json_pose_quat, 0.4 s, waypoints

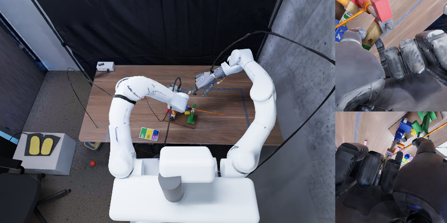R 525 -140 296, 4 5 -100, -18 -98 -5, 34, tips -54 -143 239, -49 -185 239, -25 -147 137, -3 -149 133, 15 -155 126. L 522 21 245, 2 30 -95, 97 23 9, 20, tips -69 152 225, -70 181 226, -35 153 129, -16 156 127, 5 164 120. Camera -160 41 1321, 48 2 -88, -1 -100 -2
{"right": {"position": [0.525, -0.140, 0.296], "rotation": [0.025, -0.996, 0.089, -0.015], "gripper": 0.034, "thumb": [-0.054, -0.143, 0.239], "index": [-0.049, -0.185, 0.239], "middle": [-0.025, -0.147, 0.137], "ring": [-0.003, -0.149, 0.133], "little": [0.015, -0.155, 0.126]}, "left": {"position": [0.522, 0.021, 0.245], "rotation": [0.086, -0.606, -0.780, -0.127], "gripper": 0.020, "thumb": [-0.069, 0.152, 0.225], "index": [-0.070, 0.181, 0.226], "middle": [-0.035, 0.153, 0.129], "ring": [-0.016, 0.156, 0.127], "little": [0.005, 0.164, 0.120]}}

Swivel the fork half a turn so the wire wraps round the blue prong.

{"right": {"gripper": 0.037}, "left": {"position": [0.519, 0.021, 0.245], "rotation": [0.067, -0.705, -0.692, -0.140], "gripper": 0.000}}
